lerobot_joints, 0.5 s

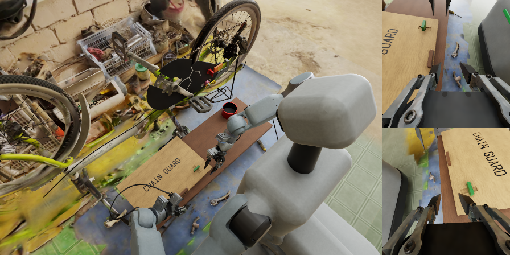R joints -7 42 -70 101 43 -21 -25, 313 6 211, -5 64 -76, 99 -7 -12, 46. L joints 68 -23 0 -97 -22 -1 57, 264 207 216, -5 -71 -70, -99 -7 14, 46. Camera -18 423 1436, 41 -36 -84, -67 -74 0
{"right_j1.pos": -6.7, "right_j2.pos": 42.3, "right_j3.pos": -69.6, "right_j4.pos": 101.4, "right_j5.pos": 42.8, "right_j6.pos": -20.7, "right_j7.pos": -24.8, "right_grip.pos": 45, "left_j1.pos": 68.1, "left_j2.pos": -22.6, "left_j3.pos": 0.4, "left_j4.pos": -96.9, "left_j5.pos": -22.3, "left_j6.pos": -0.8, "left_j7.pos": 57.2, "left_grip.pos": 45}

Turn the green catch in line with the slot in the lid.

{"right_j1.pos": -6.3, "right_j2.pos": 43.8, "right_j3.pos": -68.2, "right_j4.pos": 99.6, "right_j5.pos": 42.1, "right_j6.pos": -20.9, "right_j7.pos": -21.4, "right_grip.pos": 45, "left_j1.pos": 64.8, "left_j2.pos": -26.8, "left_j3.pos": -0.5, "left_j4.pos": -92.9, "left_j5.pos": -18.8, "left_j6.pos": -4.7, "left_j7.pos": 58.2, "left_grip.pos": 45}
